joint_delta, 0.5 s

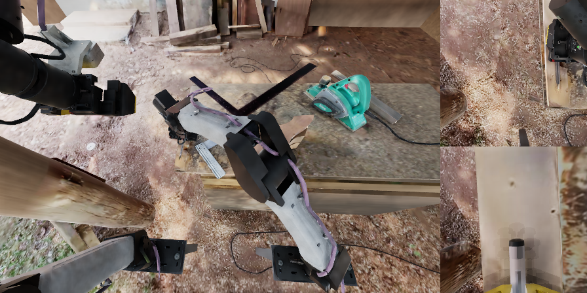R joints 48 141 120 -44 8 50, 402 184 31, 38 22 -90, -1 -97 -24, 6. L joints 13 76 98 -83 7 10, 274 270 309, 48 -1 -88, 1 -100 2, 94. Camera 40 9 545, 52 5 -85, 5 -100 -3

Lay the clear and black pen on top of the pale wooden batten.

R498508525474493493530
